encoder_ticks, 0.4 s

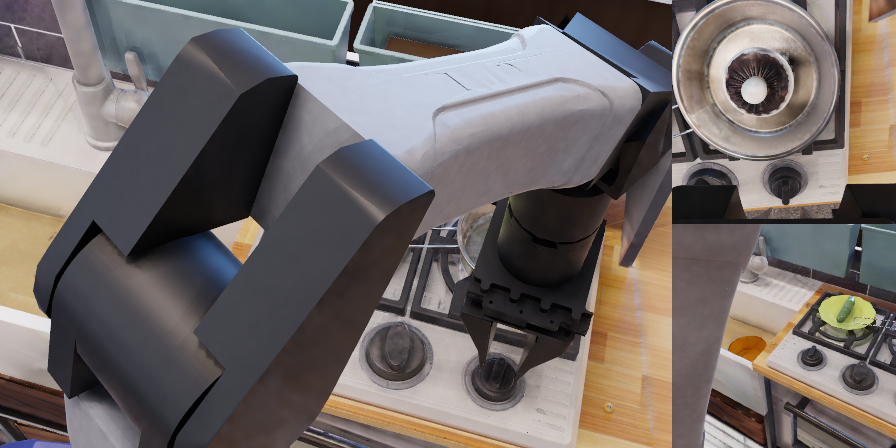R joints -32 111 85 -62 0 -27, 271 -190 72, 3 -2 -100, -9 -100 1, 23. Camera -10 -146 628, 54 16 -83, 28 -96 0
1687,3311,3010,1347,2046,1745,23

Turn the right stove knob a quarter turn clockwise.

1689,3321,2987,1387,2043,1747,22
